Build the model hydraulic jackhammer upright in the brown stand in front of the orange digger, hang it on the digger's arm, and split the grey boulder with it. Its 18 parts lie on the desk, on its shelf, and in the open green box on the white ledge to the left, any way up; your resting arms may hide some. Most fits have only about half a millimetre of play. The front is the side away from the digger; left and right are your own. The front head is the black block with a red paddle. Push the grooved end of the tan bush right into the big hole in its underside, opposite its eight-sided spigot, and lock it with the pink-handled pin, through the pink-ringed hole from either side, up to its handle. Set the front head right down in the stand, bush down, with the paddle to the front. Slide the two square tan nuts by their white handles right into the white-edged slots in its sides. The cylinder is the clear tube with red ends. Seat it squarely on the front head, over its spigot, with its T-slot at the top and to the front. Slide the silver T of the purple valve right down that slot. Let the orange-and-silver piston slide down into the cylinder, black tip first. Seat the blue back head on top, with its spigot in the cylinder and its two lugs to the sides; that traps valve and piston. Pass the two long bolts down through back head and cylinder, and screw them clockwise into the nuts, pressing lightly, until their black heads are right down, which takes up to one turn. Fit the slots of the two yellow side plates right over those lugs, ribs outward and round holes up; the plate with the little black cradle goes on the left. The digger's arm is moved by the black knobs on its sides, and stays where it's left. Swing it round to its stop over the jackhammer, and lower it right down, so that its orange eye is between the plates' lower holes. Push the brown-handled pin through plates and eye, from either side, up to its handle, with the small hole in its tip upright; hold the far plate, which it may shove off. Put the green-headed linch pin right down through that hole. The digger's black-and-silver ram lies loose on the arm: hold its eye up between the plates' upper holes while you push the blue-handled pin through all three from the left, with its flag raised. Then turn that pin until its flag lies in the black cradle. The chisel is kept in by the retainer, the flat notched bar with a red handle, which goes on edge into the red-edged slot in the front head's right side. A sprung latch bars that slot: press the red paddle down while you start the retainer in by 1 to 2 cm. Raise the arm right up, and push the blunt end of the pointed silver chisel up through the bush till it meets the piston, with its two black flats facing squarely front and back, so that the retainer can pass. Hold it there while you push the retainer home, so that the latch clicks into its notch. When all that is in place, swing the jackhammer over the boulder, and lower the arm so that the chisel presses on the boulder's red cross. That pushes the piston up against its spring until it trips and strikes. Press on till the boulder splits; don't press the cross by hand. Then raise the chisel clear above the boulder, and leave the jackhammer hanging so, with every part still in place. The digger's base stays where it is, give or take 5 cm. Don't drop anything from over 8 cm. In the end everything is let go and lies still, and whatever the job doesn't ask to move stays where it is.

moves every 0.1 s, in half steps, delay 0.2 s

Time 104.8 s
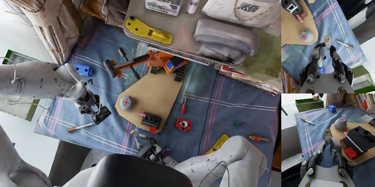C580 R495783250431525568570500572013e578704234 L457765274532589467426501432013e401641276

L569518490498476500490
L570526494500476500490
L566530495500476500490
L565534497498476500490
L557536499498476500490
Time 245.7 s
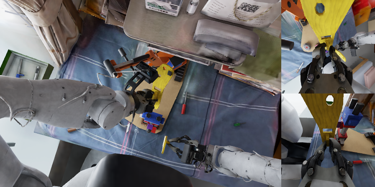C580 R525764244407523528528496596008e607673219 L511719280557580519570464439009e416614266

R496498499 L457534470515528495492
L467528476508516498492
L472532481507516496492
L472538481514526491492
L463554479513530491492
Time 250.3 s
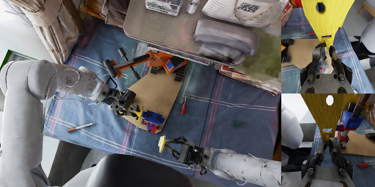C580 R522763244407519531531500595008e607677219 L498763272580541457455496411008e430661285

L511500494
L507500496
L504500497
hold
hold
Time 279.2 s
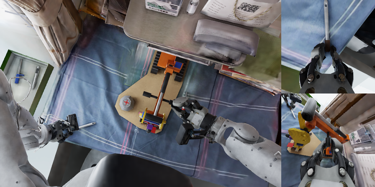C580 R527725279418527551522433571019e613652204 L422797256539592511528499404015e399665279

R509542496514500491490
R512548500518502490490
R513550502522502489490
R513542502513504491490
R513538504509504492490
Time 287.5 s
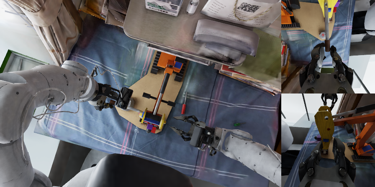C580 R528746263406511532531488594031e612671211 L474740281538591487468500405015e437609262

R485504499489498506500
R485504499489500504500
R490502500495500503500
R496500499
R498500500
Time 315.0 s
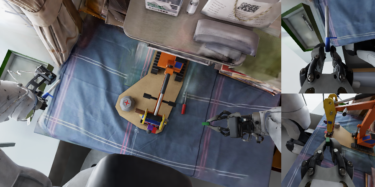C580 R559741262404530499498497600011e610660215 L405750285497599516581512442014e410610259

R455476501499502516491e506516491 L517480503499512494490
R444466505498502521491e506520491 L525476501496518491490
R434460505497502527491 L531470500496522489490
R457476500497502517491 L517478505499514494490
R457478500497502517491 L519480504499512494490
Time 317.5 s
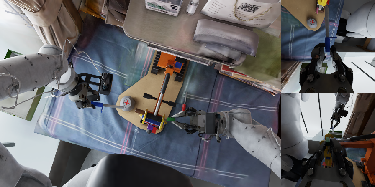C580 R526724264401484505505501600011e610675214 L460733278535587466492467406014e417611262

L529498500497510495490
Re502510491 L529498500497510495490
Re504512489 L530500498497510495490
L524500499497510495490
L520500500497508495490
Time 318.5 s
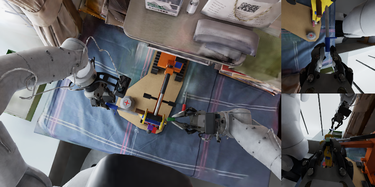C580 R526724264401484505505501600011e611676213 L472732277535582455473463411014e421617269

L504500501
hold
L504498501
L504500501
hold
hold
L504498501
L504498501
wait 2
R498504498504502501491
R496510499510502500491
R495512497512504500491
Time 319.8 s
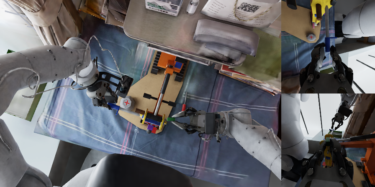C580 R526724264401484505505500600011e611676213 L474732277535581454471463412014e421618270

R496510499512504500491
R498506498
hold
hold
hold
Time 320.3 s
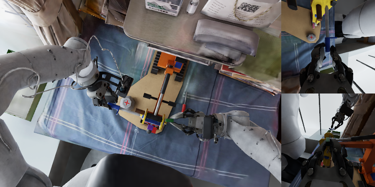C580 R525726264401484506507492599011e610678212 L474732277535581454471463412014e421618270

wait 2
R500506500
R500510500
R500512500
R500512500
R500514500
R500516500
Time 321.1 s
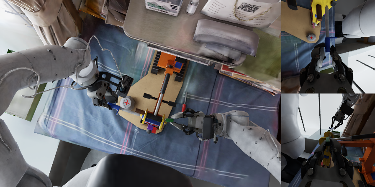C580 R525728264401484506507492599011e610679213 L474732277535581454471463412014e421618270

R500510500e501512494
Re502510491
hold
hold
hold
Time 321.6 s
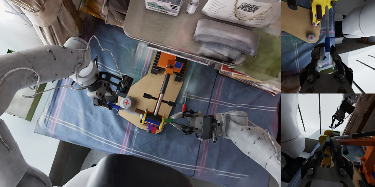C580 R525730264401484506507492599011e609681213 L474732277535581454471463412014e421618270

hold
R502510500
R502518502
R500518502
R500516500
R500514500
R500516500
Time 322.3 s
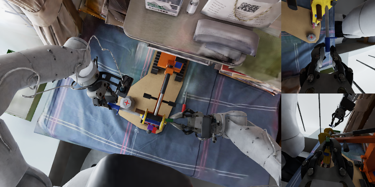C580 R525733264401484506507492599011e609683214 L474732277535581454471463412014e421618270

R500512500e499518494
R500512500e498518492
R500514502
R500510500
hold
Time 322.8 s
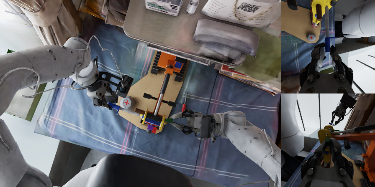C580 R525736264401484506507492599011e608686214 L474732277535581454471463412014e421618270

hold
hold
R500502500500500498514
R500502500500500498513
R500502500500500500510
hold
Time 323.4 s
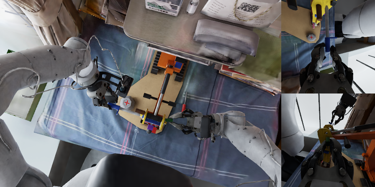C580 R525736264401484506507492599016e608686214 L474732277535581454471463412014e421618270

hold
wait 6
R530502498
R558504496498500498500
R565474497484510493500
R553438498473516489500
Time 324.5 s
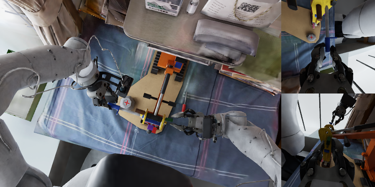C580 R529736264401484505507492599022e609685212 L474732277535581454471463412014e421618270

R538418496471520489500
R528418496473520489500
R514436499473518489500
R505452505473518489500
R493472507471518489500
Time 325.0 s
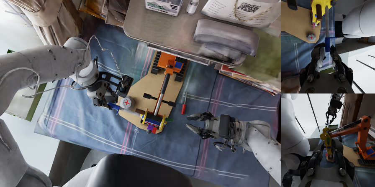C580 R539724263403498522522516596022e617673193 L474732277535581454471463412014e421618270

R488482511471518489500
R482492512471518489500
R478496513471518489500
R476498511469518490500e500482488
R476498511469516490500e501482494
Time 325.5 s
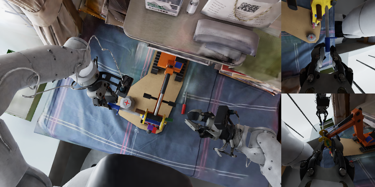C580 R537720267409516537541537583022e618668181 L474732277535581454471463412014e421618270

R478498511471516487500
R476498513471516487500
R474494513471516489500
R474496513471516489500
R474498511471516489500
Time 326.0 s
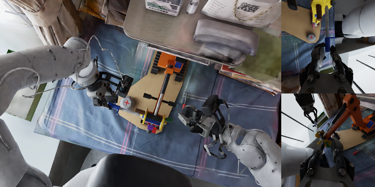C580 R532722271419538545559554561022e618664181 L474732277535581454471463412014e421618270

R474498511471516487500
R474498511471514487500
R474498511471514487500
R476500513471516487500
R474500513471516489500
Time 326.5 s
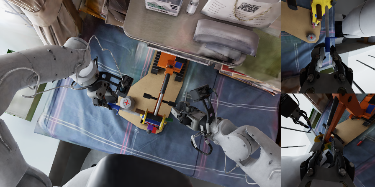C580 R527723275432559544573560532022e617657191 L474732277535581454471463412014e421618270

R476498513473514489500
R480498512478512490500
R484498509482510493500
R486500509484508493500
R486500511484510493500
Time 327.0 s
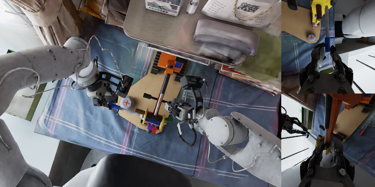C580 R523724278444575536582557507022e612649205 L474732277535581454471463412014e421618270

R486500511484510493505
R487500509487508496505
R491498504494502499500
R496498501
hold
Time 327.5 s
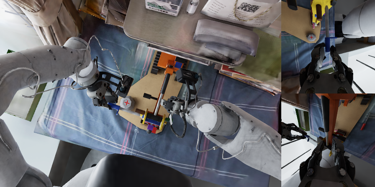C580 R520724280451582530584553492026e607645213 L474732277535581454471463412014e421618270

hold
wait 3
R493506506
R489514508
R487516507
R493510504
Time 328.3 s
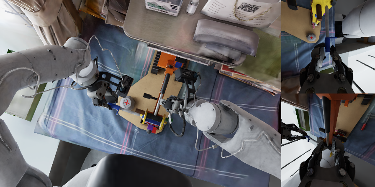C580 R519725281451582530584553493026e607645214 L474732277535581454471463412014e421618270

R493508504498502500493
R493510504498502500493
R491512504500500500495
R491512506
R493510504
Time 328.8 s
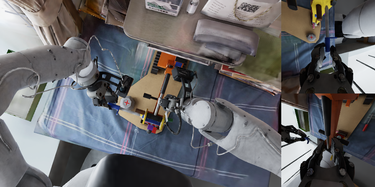C580 R517728282451582529584553492020e605646218 L474732277535581454471463412014e421618270

R496504501
hold
hold
hold
R498500500500502500481
R500500500500502500481
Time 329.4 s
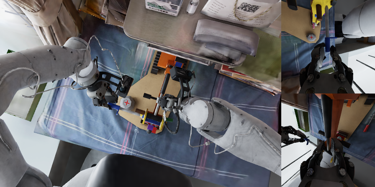C580 R516729283451582529584553492020e604647219 L474732277535581454471463412014e421618270

R498500498500500502490
R498500498500498500490
R498500498500498500490
hold
hold
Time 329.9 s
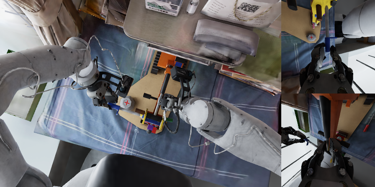C580 R516729283452582530584553491011e604647219 L474732277535581454471463412014e421618270

hold
hold
R497492496493500504491
R497484495485500505490
R497486496489500504491
R498494498
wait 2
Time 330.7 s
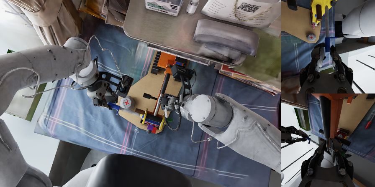C580 R516728282450583524583554488011e604646219 L474732277535581454471463412014e422618270

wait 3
L504498499
L510498498
L514496499500500498490
L514496499
L508498500
hold
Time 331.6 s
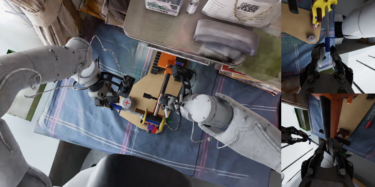C580 R516728282450583524583554488011e604646219 L476732277536581454471463412014e423618270

hold
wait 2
L506500499498498500490
L512500500
L512500498
L511500496498502500490
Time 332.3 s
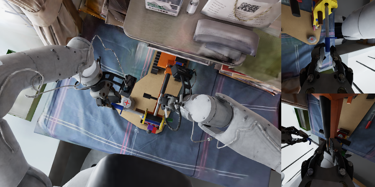C580 R516728282450583524583554488011e604646219 L477732277537581453471462412014e424618270

L513500495
L513502495496500501490
L513502495
L512502498
L508500498
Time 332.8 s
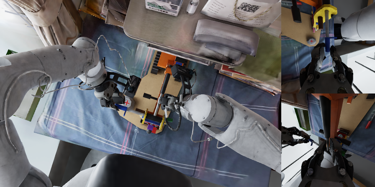C580 R516728282450583524583554488011e604646219 L481732276536580452471460413014e427618270

hold
hold
hold
Le475510507
Le449522512
Le436532515
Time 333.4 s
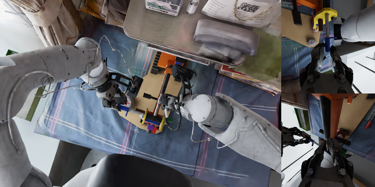C580 R516728282450583524583554488011e604646219 L482732275536580451471460413014e427619271

Le436538515
Le438542515
Le441546512
Le443550509
Le447554509
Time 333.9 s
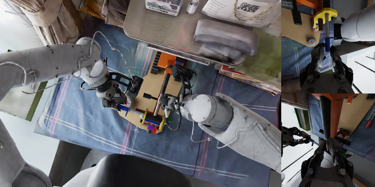C580 R516728282450583524583554488011e604646219 L482732275536580451471460413014e413627274

Le450558506
Le454560505
Le458562502
Le462566502
Le465568499
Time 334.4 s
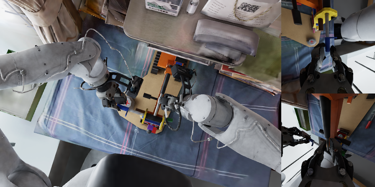C580 R516728282450583524583554488011e604646219 L482732275535580452471460413014e400640275

Le469570498
Le477562497
hold
hold
hold
